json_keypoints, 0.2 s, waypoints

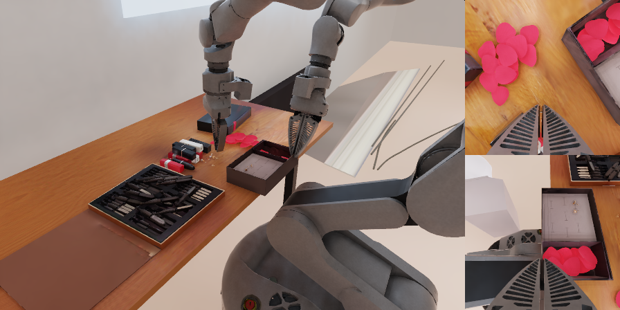R 393 23 49, 2 42 -91, 100 -4 1, 3. L 614 79 31, 4 -3 -100, -81 59 -5, 4. Camera 91 844 516, 46 -74 -49, -85 -53 0
{"right": {"points": [390.5, -27.8, 158.0, 381.9, 23.1, 49.1, 404.5, 22.2, 49.2]}, "left": {"points": [609.6, 83.1, 150.6, 604.6, 86.5, 30.1, 624.2, 72.2, 31.3]}}

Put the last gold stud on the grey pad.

{"right": {"points": [390.6, -27.9, 158.0, 383.2, 22.9, 49.1, 403.2, 22.1, 49.2]}, "left": {"points": [604.3, 85.3, 162.3, 600.8, 87.9, 41.9, 618.0, 75.4, 43.0]}}
